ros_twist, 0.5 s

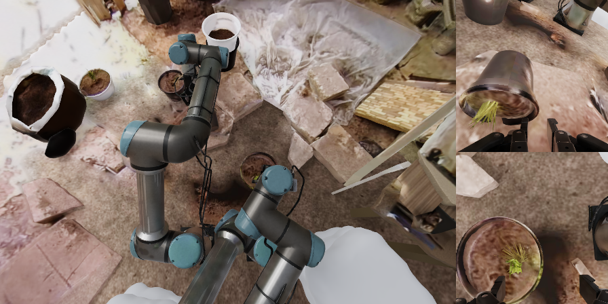R 228 -130 235, 8 -2 -100, -99 8 -8, 87. L 616 160 125, -67 -3 -75, -39 87 30, 26. Camera 107 1 1095, 29 0 -96, 0 -100 0

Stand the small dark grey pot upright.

right_twist: {linear: {x: 0.000, y: 0.000, z: 0.000}, angular: {x: 0.00, y: 0.00, z: 0.00}}
right_gripper: {position: 0.088}
left_twist: {linear: {x: -0.023, y: -0.008, z: -0.003}, angular: {x: 0.00, y: 0.00, z: 0.00}}
left_gripper: {position: 0.027}
